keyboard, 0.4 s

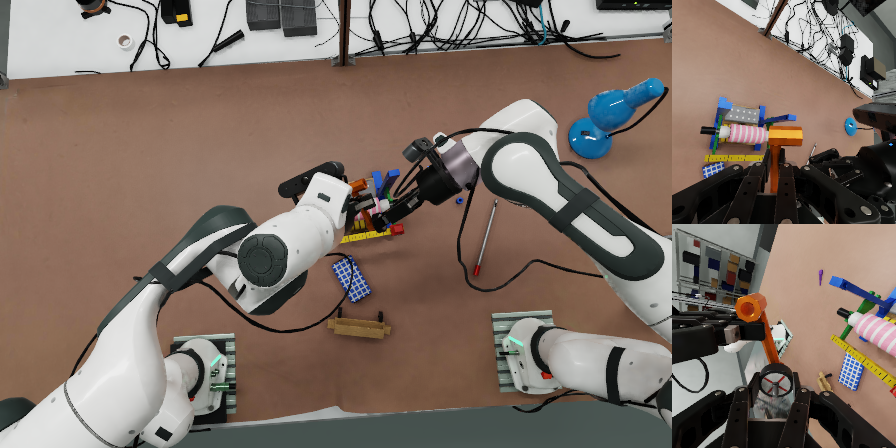R 99 772 118, -71 56 -44, 39 82 41, 44. L 44 750 154, 39 83 40, 84 -50 22, 14. Camera 1203, 0 99 14, 100 0 0

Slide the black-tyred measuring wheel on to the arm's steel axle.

R> x41 L> x14
